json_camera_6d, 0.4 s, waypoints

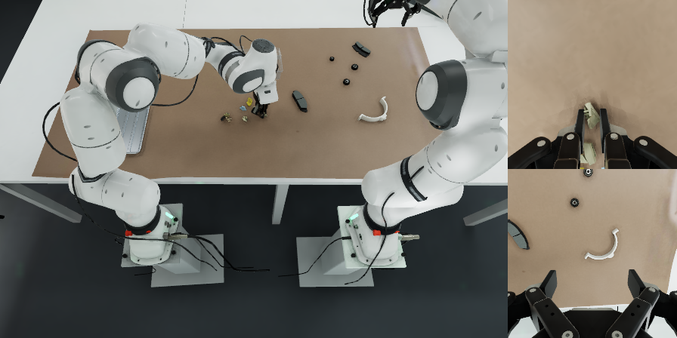R 430 -459 934, 8 49 87, 100 0 -9, 87. L 36 -226 1190, 2 43 90, -53 77 -36, 18. Camera 987, -2 -43 -90
{"right": {"position": [0.430, -0.459, 0.934], "rotation": [0.045, -0.872, 0.488, 0.996, 0.002, -0.088], "gripper": 0.087}, "left": {"position": [0.036, -0.226, 1.190], "rotation": [0.850, 0.468, -0.240, -0.526, 0.772, -0.357], "gripper": 0.018}}

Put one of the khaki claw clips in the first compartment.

{"right": {"position": [0.430, -0.459, 0.934], "rotation": [0.045, -0.872, 0.488, 0.996, 0.002, -0.088], "gripper": 0.088}, "left": {"position": [0.023, -0.294, 1.081], "rotation": [0.992, 0.109, -0.070, -0.128, 0.893, -0.430], "gripper": 0.000}}
